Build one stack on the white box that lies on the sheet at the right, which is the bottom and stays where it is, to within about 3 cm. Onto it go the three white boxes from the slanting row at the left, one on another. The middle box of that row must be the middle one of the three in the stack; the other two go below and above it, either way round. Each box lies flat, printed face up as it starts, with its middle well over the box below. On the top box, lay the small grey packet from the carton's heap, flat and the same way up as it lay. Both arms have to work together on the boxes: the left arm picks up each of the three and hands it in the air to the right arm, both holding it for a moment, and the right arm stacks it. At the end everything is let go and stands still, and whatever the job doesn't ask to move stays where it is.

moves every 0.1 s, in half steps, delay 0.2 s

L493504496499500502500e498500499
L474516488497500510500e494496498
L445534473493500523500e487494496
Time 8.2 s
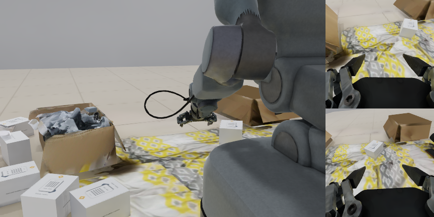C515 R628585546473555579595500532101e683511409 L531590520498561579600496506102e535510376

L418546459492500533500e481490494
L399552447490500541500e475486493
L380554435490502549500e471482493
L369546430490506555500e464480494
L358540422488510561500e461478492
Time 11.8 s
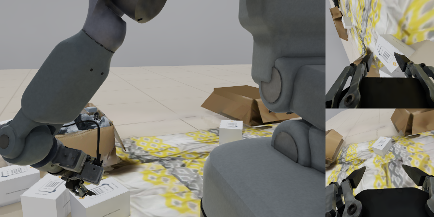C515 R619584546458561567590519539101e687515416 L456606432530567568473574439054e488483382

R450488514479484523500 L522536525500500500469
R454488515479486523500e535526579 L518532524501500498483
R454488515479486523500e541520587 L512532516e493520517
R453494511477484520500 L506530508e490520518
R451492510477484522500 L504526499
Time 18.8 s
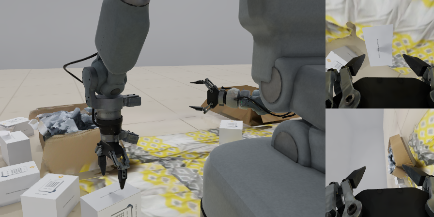C515 R525562545408501540501600501101e674541479 L465604429500600500564500423101e495463374

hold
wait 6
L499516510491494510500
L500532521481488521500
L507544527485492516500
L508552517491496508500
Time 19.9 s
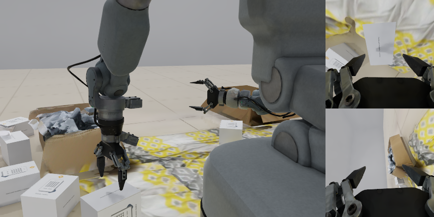C515 R525562545408501540501600501101e674541480 L464606429494600494567500426101e493466375

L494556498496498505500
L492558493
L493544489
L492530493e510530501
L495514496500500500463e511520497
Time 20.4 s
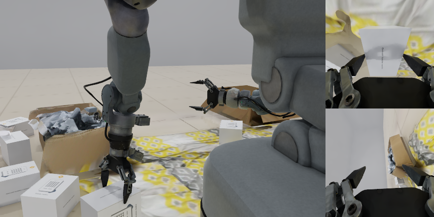C515 R525562545408501540501600501101e674541480 L464619432488599489570500428101e488477381

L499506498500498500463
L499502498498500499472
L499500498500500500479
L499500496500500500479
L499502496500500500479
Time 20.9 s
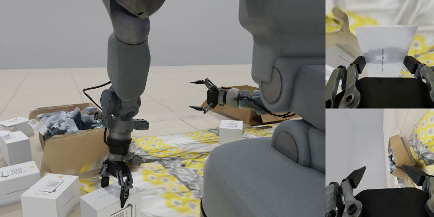C515 R525562545408501540501600501101e674541480 L464621432488599489570500428085e489480381

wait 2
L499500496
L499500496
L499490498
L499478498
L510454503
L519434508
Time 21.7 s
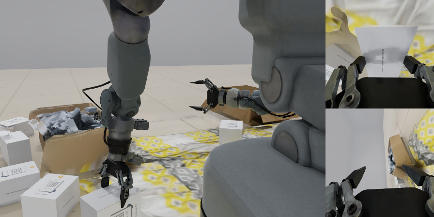C515 R525562545408501540501600501101e674541480 L464620431488599488570500428085e489479380

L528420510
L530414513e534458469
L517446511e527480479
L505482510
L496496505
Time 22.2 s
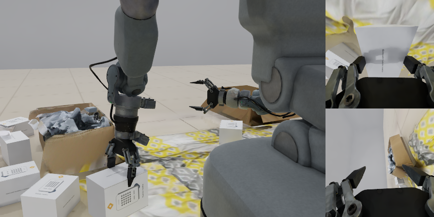C515 R525562545408501540501600501101e674541480 L470604432489599488570499428085e493470375

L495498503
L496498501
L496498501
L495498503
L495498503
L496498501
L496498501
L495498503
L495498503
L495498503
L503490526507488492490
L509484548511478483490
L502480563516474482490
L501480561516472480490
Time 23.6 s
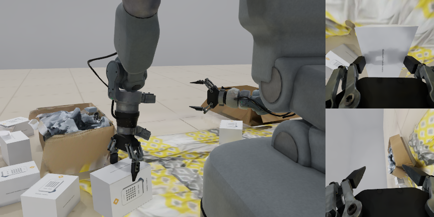C515 R525562545408501540501600501101e674541480 L472602435495599490574497433085e495471375

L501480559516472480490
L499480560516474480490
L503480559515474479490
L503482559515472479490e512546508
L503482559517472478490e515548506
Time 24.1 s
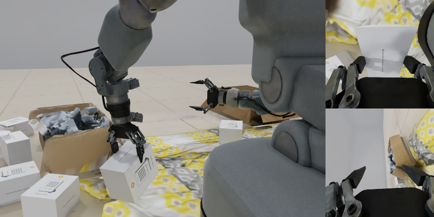C515 R525562545408501540501600501101e674541480 L475597451516599505587489452085e497479375

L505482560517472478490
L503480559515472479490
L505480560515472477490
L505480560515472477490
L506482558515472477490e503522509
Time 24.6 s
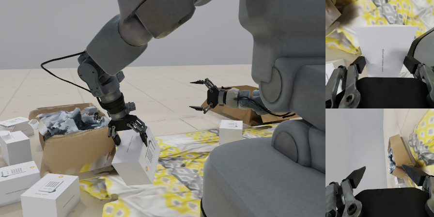C515 R525562545408501540501600501101e674541480 L478592466532591525593475472085e500490377

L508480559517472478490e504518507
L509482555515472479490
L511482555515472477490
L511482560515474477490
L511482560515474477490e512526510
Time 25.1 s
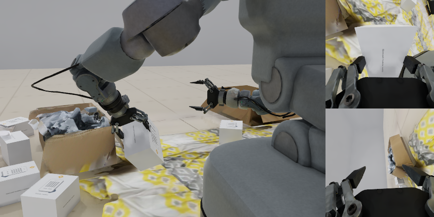C515 R525562545408501540501600501101e674541480 L480587481541579546590458491085e503498379

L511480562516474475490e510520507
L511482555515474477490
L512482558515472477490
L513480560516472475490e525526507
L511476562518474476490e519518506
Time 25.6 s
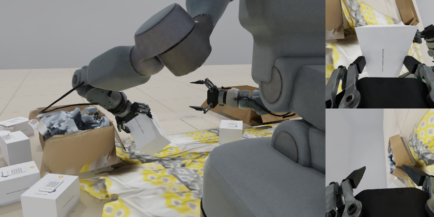C515 R525562545408501540501600501101e674541480 L483582496541562566580440506085e508507382

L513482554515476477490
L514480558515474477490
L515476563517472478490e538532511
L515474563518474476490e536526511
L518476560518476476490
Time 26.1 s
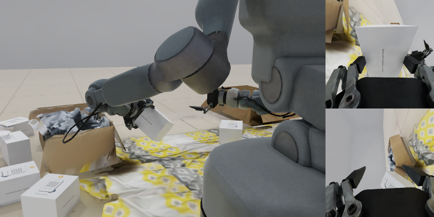C515 R525562545408501540501600501101e674541480 L485577511533544584562423515085e518516385

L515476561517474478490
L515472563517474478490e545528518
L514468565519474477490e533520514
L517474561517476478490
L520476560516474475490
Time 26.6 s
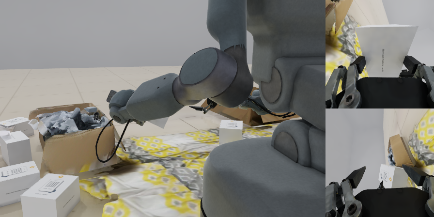C515 R525562545408501540501600501101e674541480 L487572526518525595541410517085e531524390

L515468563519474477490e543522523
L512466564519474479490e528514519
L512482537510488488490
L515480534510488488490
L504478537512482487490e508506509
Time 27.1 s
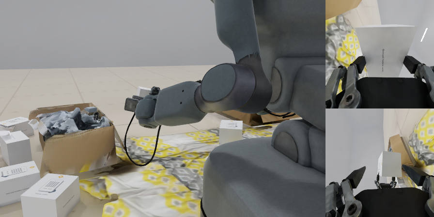C515 R525562545408501540501600501101e674541480 L490568539499511599519402511085e542530395

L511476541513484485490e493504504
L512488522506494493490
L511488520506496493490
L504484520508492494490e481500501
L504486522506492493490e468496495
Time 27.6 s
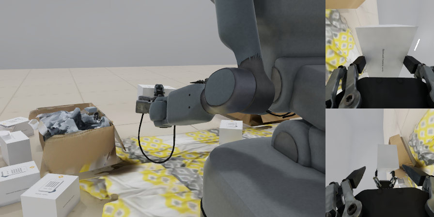C515 R525562545408501540501600501101e674541480 L491566546488506599508401507085e543532397

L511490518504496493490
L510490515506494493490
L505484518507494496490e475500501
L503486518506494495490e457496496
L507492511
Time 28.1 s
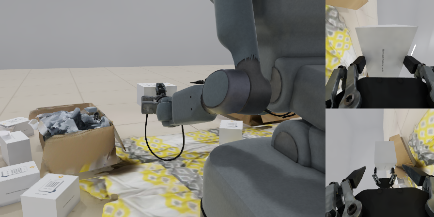C515 R525562545408501540501600501101e674541480 L492564550481502598502400503085e542532398

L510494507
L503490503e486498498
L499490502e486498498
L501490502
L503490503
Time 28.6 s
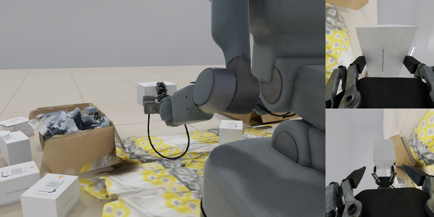C515 R525562545408501540501600501101e674541480 L492564552479502598500400502085e536531398

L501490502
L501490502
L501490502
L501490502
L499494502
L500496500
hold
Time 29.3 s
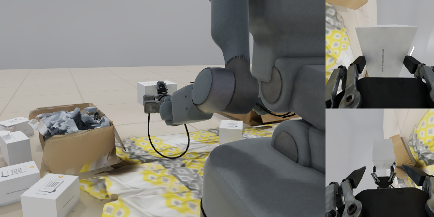C515 R525562545408501540501600501101e674541480 L492563552479501598500400501085e535531397

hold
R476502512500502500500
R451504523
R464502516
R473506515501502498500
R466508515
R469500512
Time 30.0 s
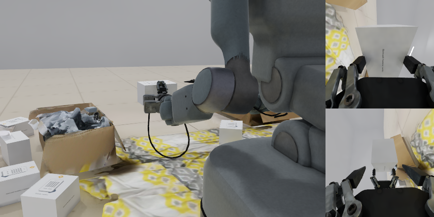C515 R518562548409501541501600501101e668543482 L492563552479501598500400501085e535531397

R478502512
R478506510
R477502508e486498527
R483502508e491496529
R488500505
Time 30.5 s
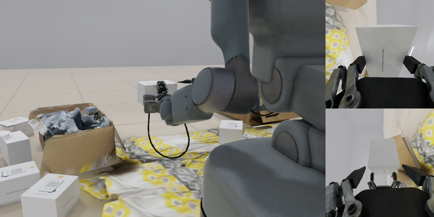C515 R512563551409501542501600501101e661544484 L492563552479501598500400501085e535531397

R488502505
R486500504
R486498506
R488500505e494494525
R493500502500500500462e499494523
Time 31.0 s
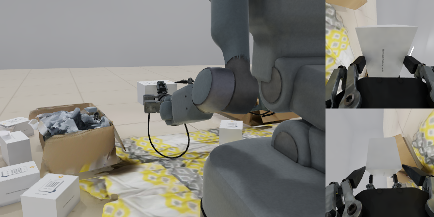C515 R508563552409501541502600501101e659543488 L492563552479501598500400501085e535531397

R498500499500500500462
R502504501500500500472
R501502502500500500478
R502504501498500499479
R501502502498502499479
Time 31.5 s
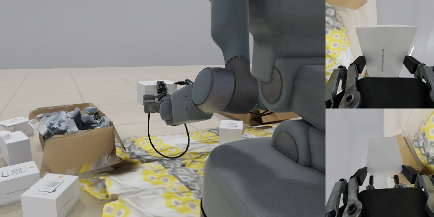C515 R507563553409501542501600501086e658543491 L492563552479501598500400501085e535531397

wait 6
L500500500501500498517
L500500500501500498517
L500500500500500500514
R500496500
R498496499 L500506500
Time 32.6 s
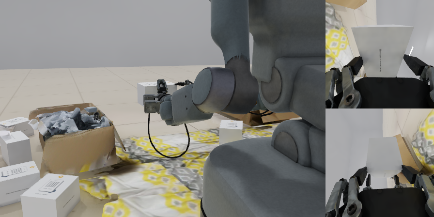C515 R507564553409502542502600500085e658543491 L492562552480500598500400500099e535531397

R498496499 L500506500
R498496499 L498506499
R498496499 L502506480
R498496499 L507506462
L509508442e477460451
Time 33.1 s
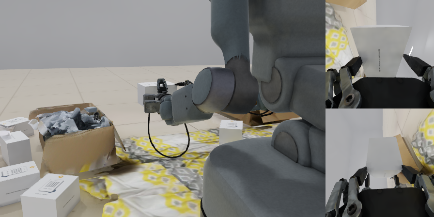C515 R507564553409502542502600500085e658543491 L493562552480500598500400500101e535530396

Re505494518 L507508433e468450445
R526498512e526490518 L497518434492500506500
R549494523502502501490 L481528438489500509500
R564496531502506501490 L466528440488500513500e466458467
R560494528 L459532440488500513500e463458470
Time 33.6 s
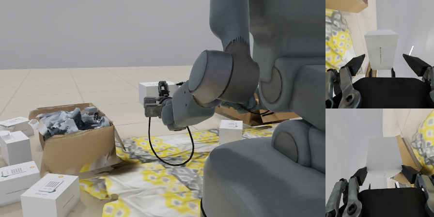C515 R511564555410502543502600500085e661542493 L493563538479501598502400501101e531521386

R561498526499504502490 L459534440486500512500
R560502528499506502490 L459536440486500512500
R559506526 L459532440488500513500
R558508528500504500490 L458534439486498512500
R562510531 L458534439485498514500
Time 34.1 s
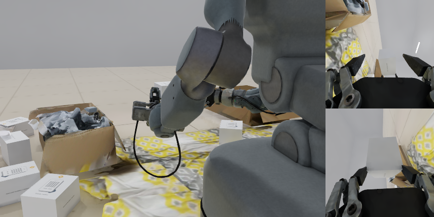C515 R527565563412502547502600500085e672539492 L484568524480507598514401510101e525512379

R560510528499504502490e526494483 L458532439487500515500
R558514528499506502490e523496480 L458532437486500512500
R560520528500506500490 L456534437486498512500
R560522528500504500490 L458532439488498513500
R562522531499504502490 L456532439486498512500
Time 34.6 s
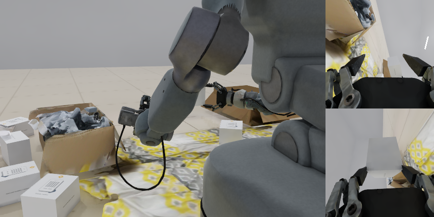C515 R542569570414502551502600500085e679537489 L475574510479514597526405519101e522505375

R560526528500506500490 L456532437485500514500
R558528528 L456530437487500515500e500486492
R558528528500504500490 L456532437488498513500e504490493
R560528530499506502490e508500488 L454532436486498512500
R560528530e506500487 L457532435486498512500
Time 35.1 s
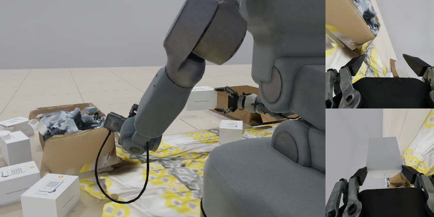C515 R557575578416502554502600501085e685534489 L465579496477520595537411527101e520501373

R560530528498506499490 L454530436488498513500
R560528530 L457532435488498513500
R560528530500504500490 L454530436485498514500
R559528532500506500490 L455530434485498514500
R561528533500506500490 L456528437488498513500
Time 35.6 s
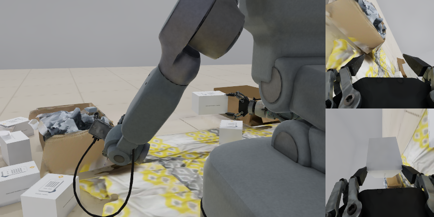C515 R571582585418502558502600500085e687534488 L456585482475526593547419535101e519498372

R562526531500506500490 L455530434488498513500
R563526533 L455530434485498514500
R561526533500504500490e491504503 L455530434485498514500
R563528535500506500490e489506503 L457528435488500513500e499508504
R561528533499508502490 L455528434488498513500e500512506
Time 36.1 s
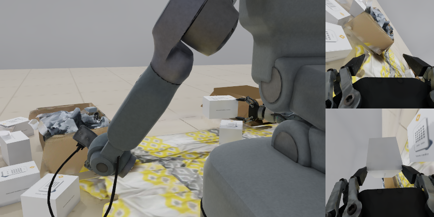C515 R586589592421502561502600500085e687533490 L447591468471531591557429542101e516497372

R558530530 L450526435488496513500
R559526532500504500490 L457528435488498513500
R561526535500506500490 L454528436487498515500
R536518519 L471520458491498508500
R510506507 L473516463492498506500
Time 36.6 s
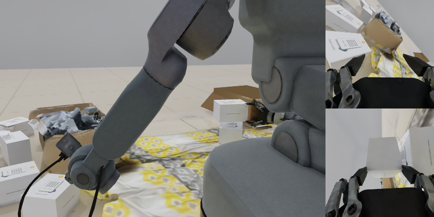C515 R601596600424502565502600500085e684534492 L437597454468536588565441548101e515499374

R498496501 L472516462491498508500
R498494501 L471518458491498508500
R498494499 L481512471494498505500
R498496499 L482510476494498505500
R498496499 L484510476496498505500
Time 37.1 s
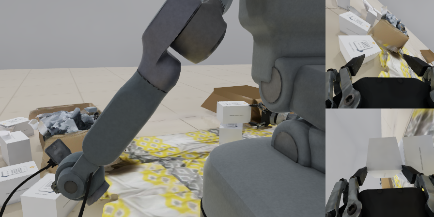C515 R604598602425502566502600500085e683534494 L432600446466539586568448551101e512500376

L484510476496498505500
L486510477494498505500
L487510480495498503500
L487508481495498503500
L489508482
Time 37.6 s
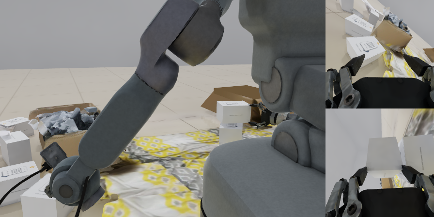C515 R604598601424502566502600500085e683534494 L429602442464539585570451552101e511501377

L489508482497500503500
L491508487
L495506490
L498504493
L498504493
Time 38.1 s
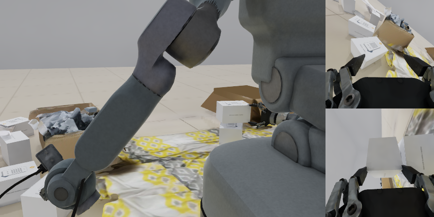C515 R603598601424502565502600500085e683534494 L427602440463540584571453553101e510502378

L498504493
L498504493
L499504496
L499502498
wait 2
R502514501500502500490 L492510512496500499460
R502528501500504500490 L484520525494500498460
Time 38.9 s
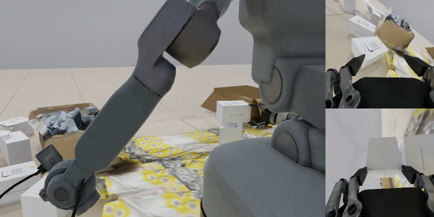C515 R604598601424501565502600500085e683534494 L427603439463540584571454553101e510502378

R501536498 L482520539495500496460
R501534498 L482522539495500496460
R502526501 L485520537495500496460
R500522500 L483522537495500496460
R501518498 L486522531494502498468
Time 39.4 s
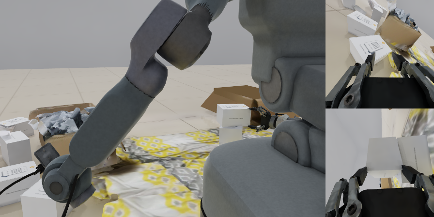C515 R604603602426501567501600500085e678536496 L422608445463546581570455556040e507504380

R500514500 L485522529494500498483
R499512498501500498517 L491526516
R497512497501500498517 L497524510
R497512497499500498514 L499524502
R499514496 L498520499
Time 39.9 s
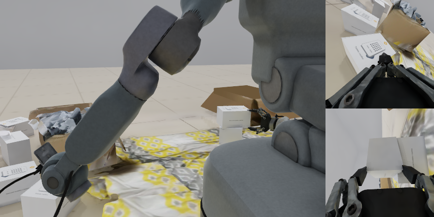C515 R604605602426500567501600501092e675536498 L419614452464550579569457558000e503506385

R502512494 L505520497
R502512494 L512520493
R513514485 L517520492
R524514476 L519522491
R541514462 L524522490
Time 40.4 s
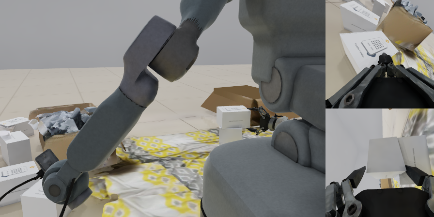C515 R603605602426499567500600501101e675536497 L419616452464548580570457558000e503510388

R549512456 L528522490495500494500
R547510447 L533520489495502494500
R542506444499498498500 L539520487497502495500
R506496443498492499500 L542522485497502495500e524504488
R474486446498488499500 L542524485496500493500
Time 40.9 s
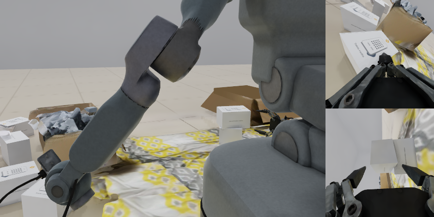C515 R614605593426500567501600501101e684534491 L420616452463547580570458558000e504510387

R450482450499484498500 L540524485496500493500
R446484450499484498500 L540524485496500493500
R447482455499486498500 L540526485495500494500
R447484453499486498500 L538526486495502494500
R447482453499484498500 L538526486495502494500
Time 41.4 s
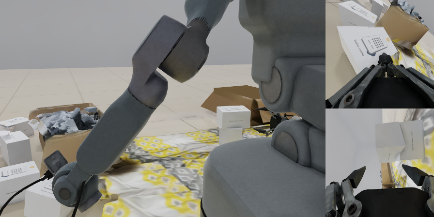C515 R606599582419500559501600501101e691531486 L424616451463547580570457557000e507510385

R447484453499484498500 L539528487493500494500
R449484455499486498500e505500483 L539528487493500494500
R447484453499486498500e503502482 L537528488495500494500
R448480457498486499500 L537530488495500494500
R448480457499484498500 L537530488496500493500
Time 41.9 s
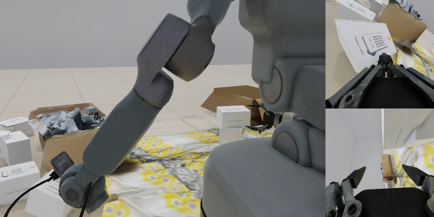C515 R593593571412500548501600501101e694530483 L428617451463547580570457557000e509509383

R450484456499484498500 L535532487496500493500
R449482455501486498500 L534532489495500494500
R447484455501486498500 L531534488493500496500
R448482457499486498500 L526532489493500496500
R448484457499484498500 L517530491
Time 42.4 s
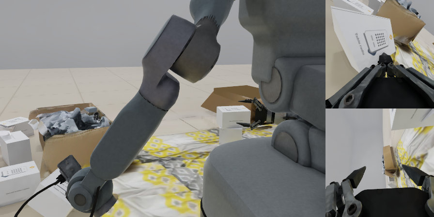C515 R580585561407500536500600501101e695529483 L434619450464547581570457556000e512510382

R448480457501484498500 L511520493
R450482458501486496500 L509516497
R446480457499486498500 L509516498
R446480457499486498500 L511518499
R446480457501486498500 L508518500
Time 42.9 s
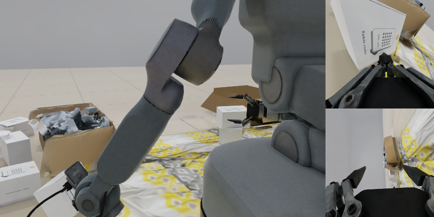C515 R567579552403500524501600501101e695529484 L438625448465550579569457558000e513511383

R448480457501484498500 L508516500
R448482457501484498500e491500524 L506516500
R447482459501486498500 L511510499
R448482457501486498500 L516506496
R448480457501486498500 L522500496
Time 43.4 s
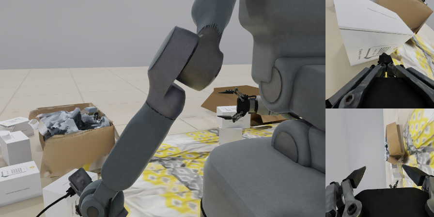C515 R554572542401500512500600501101e693530488 L440629448465550579569457558000e514514385

R447482459501486498500 L524496497e522498488
R447482459501486498500e482502532 L526488497e526490483
R448482457501486498500e483498537 L522480496
R453484461501486498500 L515454500499504502500
R456486464499488498500 L507434504497510503500
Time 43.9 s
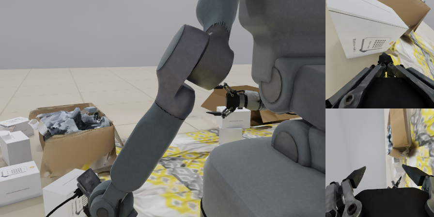C515 R540565532400500499500600501101e689531493 L446628447465550579569457558000e518512382

R466492473499490498500 L498434506496512505500
R483500487e494492525 L496436507493520508500
R497508497e504486528 L497436503488530511500
R502514499 L484444499487534515500
R501514498 L480460498487532515500
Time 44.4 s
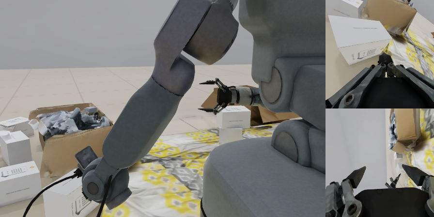C515 R532560526400499491499600501101e685531499 L447614447473553580578463551000e516500374

R500512500 L473478492486532512540
R502510501e504490516 L470490489486532512540
R502510501e504488520 L462496487485532514540e452492521
R502512499 L463498483485532514540
R501510498 L458496487487530515540
